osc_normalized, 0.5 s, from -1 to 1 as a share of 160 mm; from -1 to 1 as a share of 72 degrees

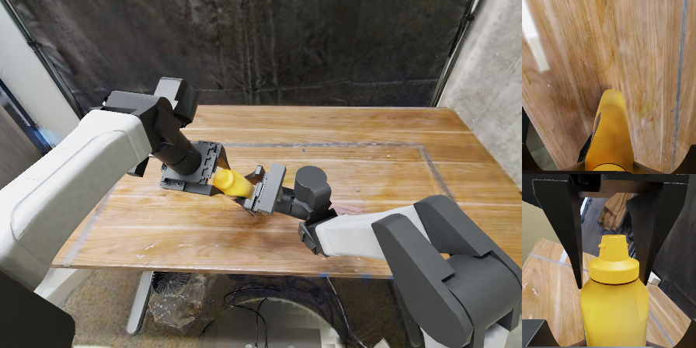R 437 85 137, 33 94 0, 84 -29 45, 43. L 405 105 211, 41 -14 -90, 89 -18 43, 53. Camera 30 11 622, 69 3 -72, 2 -100 -1

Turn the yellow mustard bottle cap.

[-0.005, 0.006, 0.007, 0.003, 0.004, -0.001, 0.46, 0.006, 0.034, 0.026, -0.001, 0.002, -0.001, -0.42]
